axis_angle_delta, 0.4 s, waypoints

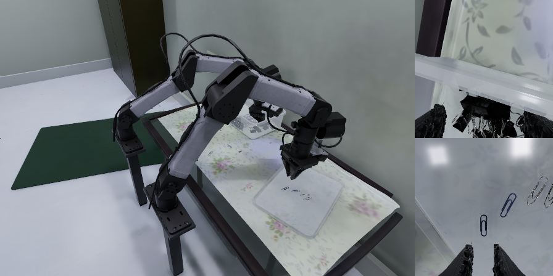R 374 -335 68, -3 1 -100, -12 -99 -1, 17. L 546 -32 55, 32 -24 -92, -93 -23 -27, 58. Camera -153 -679 631, 42 69 -59, 85 -52 0

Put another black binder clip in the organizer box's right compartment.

right position: -0.2 0.1 1.8; rotation: -0.26 -0.96 -0.01 1.4; gripper: 1.8
left position: -2.5 1.7 12.1; rotation: -0.40 -0.62 0.68 12.2; gripper: 5.8
